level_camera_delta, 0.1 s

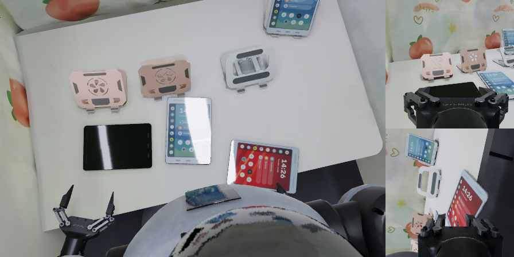R 239 946 7, -30 38 87, 23 92 -32, 41. L -250 865 10, 15 34 93, 99 0 -16, 102. Camera 1005, 0 98 18, 100 0 0

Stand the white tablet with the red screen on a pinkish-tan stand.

R504506486502507504502 L500500500
